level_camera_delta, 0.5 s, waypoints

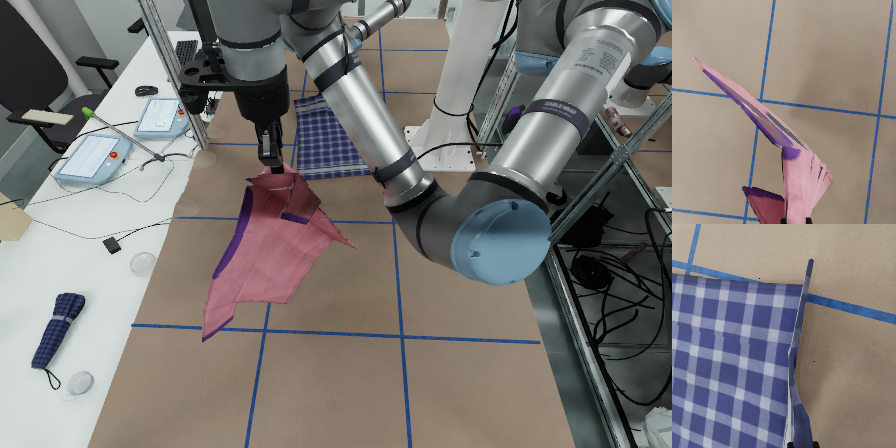R -65 894 1376, 9 93 -35, -24 36 90, 11. L -105 413 419, 0 100 0, -7 0 100, 12. Camera 1001, -1 81 58, 100 1 0

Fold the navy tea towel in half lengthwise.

R489543542483500495489 L500500500500500500488
